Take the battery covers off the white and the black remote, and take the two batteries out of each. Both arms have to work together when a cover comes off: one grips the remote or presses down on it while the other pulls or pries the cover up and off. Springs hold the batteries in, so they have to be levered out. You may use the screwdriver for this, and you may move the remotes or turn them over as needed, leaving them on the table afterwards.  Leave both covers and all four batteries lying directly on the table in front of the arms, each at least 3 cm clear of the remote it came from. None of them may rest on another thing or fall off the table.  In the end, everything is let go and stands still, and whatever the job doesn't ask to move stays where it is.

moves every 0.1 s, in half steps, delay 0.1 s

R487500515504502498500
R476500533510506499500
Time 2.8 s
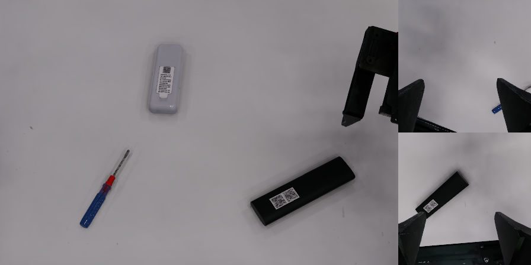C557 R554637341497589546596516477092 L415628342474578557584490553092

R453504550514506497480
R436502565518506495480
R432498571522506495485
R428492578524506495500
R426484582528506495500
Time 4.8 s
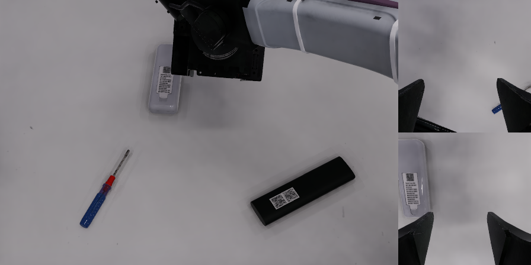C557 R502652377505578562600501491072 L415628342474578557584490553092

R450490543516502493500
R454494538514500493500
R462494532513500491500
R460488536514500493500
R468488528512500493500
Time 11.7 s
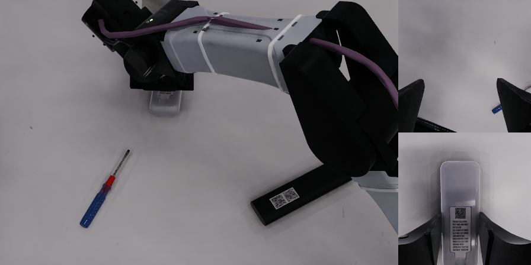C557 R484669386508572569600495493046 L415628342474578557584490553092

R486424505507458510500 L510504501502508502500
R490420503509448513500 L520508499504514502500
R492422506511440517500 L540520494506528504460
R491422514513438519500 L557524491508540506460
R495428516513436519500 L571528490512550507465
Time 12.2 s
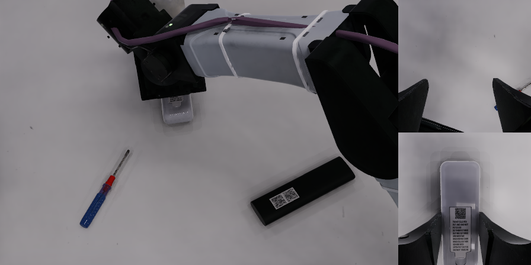C557 R488666381493576565598493518046 L420632339479578558589492544054

R495432514513436519500 L579528492514554507492
R491436510513432519500 L581530492514554505495
R490436507513432519500 L583530492516554505500
R492436506515430521500 L582530494516554505500
R494438504515430521500 L582530494516554503500
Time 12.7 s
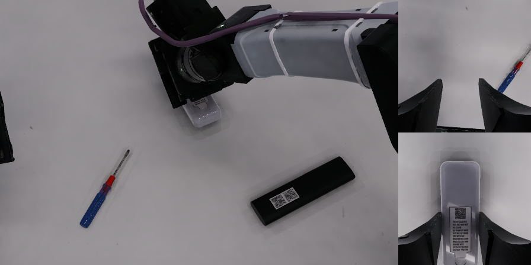C557 R494666378472578555587496549046 L435640334498576565599494510047

R496438502515430521500 L584528494516554503500
R494436504515430521500 L586526495516554501500
R494438502517428521500 L590526495516554501500
R496440498517428521500 L590526495516554499500
R498442494515428521500 L576530496516546499500
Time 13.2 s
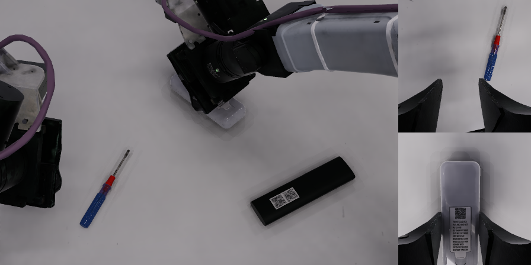C557 R500666375454579540567501575046 L449648329519574564597498475047

R500442494515428521500 L564536497512538499500
R500440496517428521500 L540532500508522498500
R500440496519428523500 L524526503504512498500
R500442494519428521500 L516510507506506496500
R502442494519426521500 L512502509506504496500
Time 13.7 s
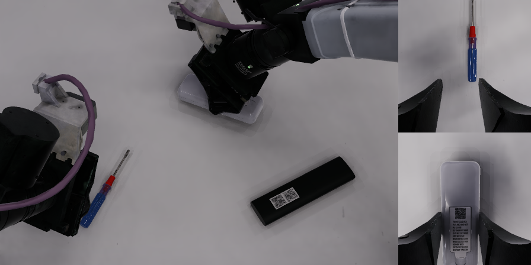C557 R505665373440577522538503592046 L455656326526575561592500461047

R502440494519426521500 L512496509506504496500
R502438498519428523500 L512494509506504496500
R502444498517428523500 L510496509506504496500
R506458492513428521500 L510496509504504496500
R513472473501430516500 L508496506
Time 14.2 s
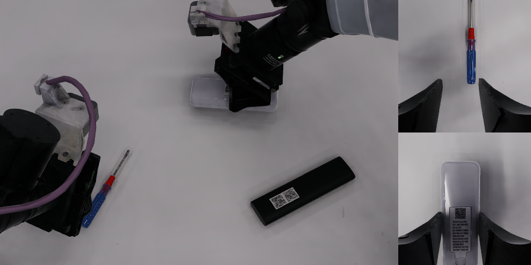C557 R510661373433575503504499600046 L456656327527573562592500460047

R525484453489432511500 L506496504
R522488457489438511500 L504498502
R514486471493444516500
R501498490499460520500
R492506502503472522500
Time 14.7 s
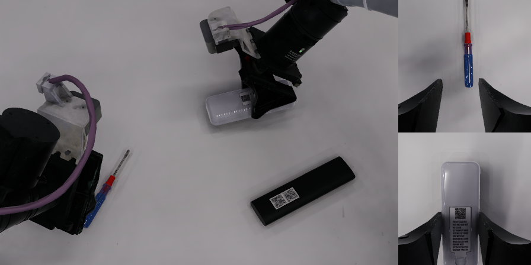C557 R515663369439576479472504596046 L457656327530572562591499458047

R486512503501484522500
R482514507501492522500
R482510505499496520500
R482508503499498520500
R484502501497498520500
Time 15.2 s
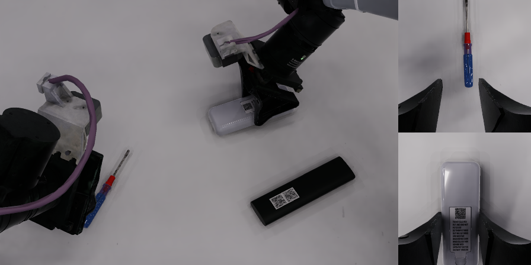C557 R516668369439576476467503594046 L457656327530572562591499458047

R486502499497498518500
R486500499497498518500
R488498499497498518500
R488498499497498516530
R488496499497498516530
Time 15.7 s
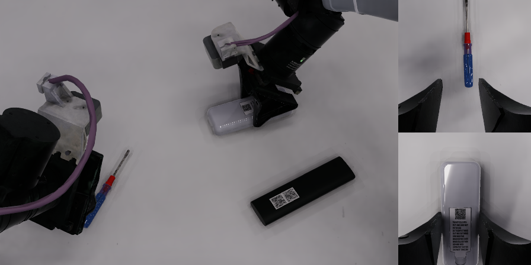C557 R515669369438575476466503594051 L457656327530572562591499458047

R488496499497498516524
R490496497497498514500
R490496497497500514500
R490496497497500512500
R492496498497500510500
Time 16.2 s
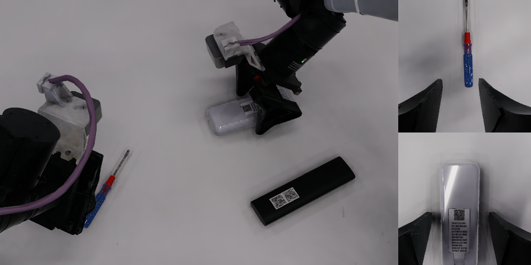C557 R515669369435572475466502594076 L457656327530572562591499458047

R492496498
R496498500
R500490496498500500500
R504484492496500498500
R504468492
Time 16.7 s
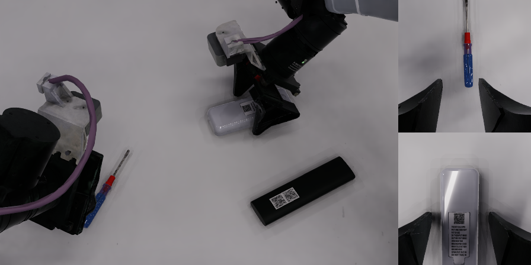C557 R514668369433570474466502594076 L457656327530572562591499458047

R506454492
R504450496498500498500
R500442504
R500438508
R499438510506500500500
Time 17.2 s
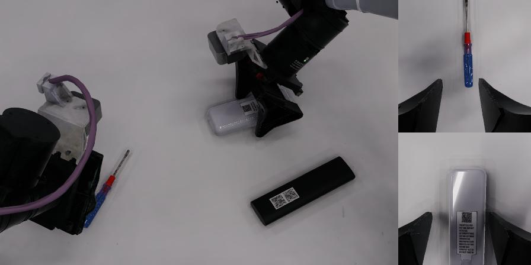C557 R514666367434569471466507594076 L457656327530572562591499458047

R500438508506500500500
R500440508508500500500
R497440512510500501500
R497440514512500503500
R495438518514500503500
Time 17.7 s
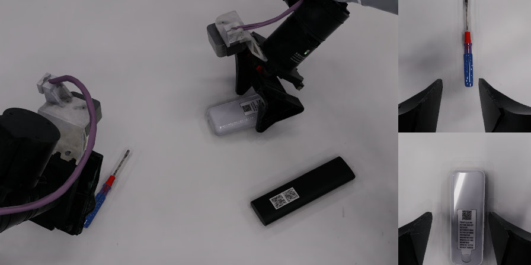C557 R514663367434569470466508594076 L457656327529573562591499458047

R497442516514500503500
R497446514512500503500
R497450512512500503500
R497450510512500503500
R497452510512500503500
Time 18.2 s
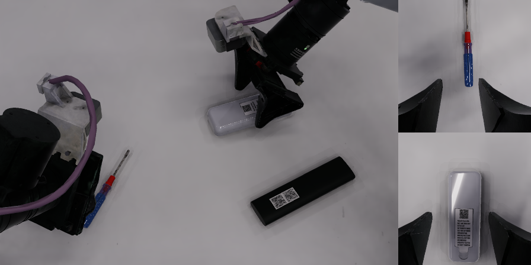C557 R514662368434569471466507594076 L457656327529573562591499458047

R499452510512500503500
R499456510510500503500
R500470508506500500500
R502492502
R504508498
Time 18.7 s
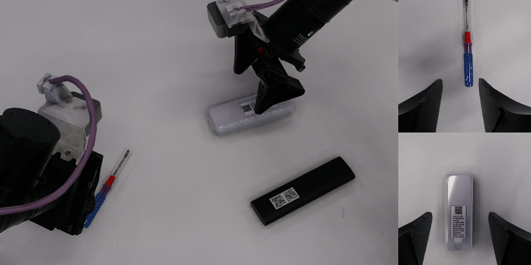C557 R513654370432569475465500594076 L457656327529573562591499458047

R504514496
R502514498
R502514500
R502514500
R502512500
R502512500
R502512500
R502512500
R502512500
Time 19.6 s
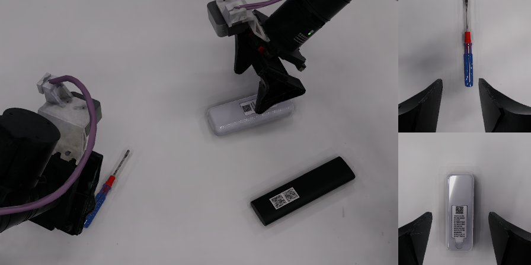C557 R513655369433570474465502594076 L457656327529573562591499458047

R502508500
hold
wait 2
L502500502502496500500
L506500506504494498500
L512502507504492498500
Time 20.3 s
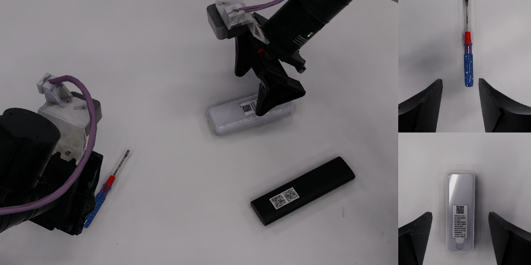C557 R514656369434570474465503594076 L457656327528573562591500459047

L518504509504490498500
L522506509504492496500
L523504511506492494500
L521502515509494490500
L519506515509496490500
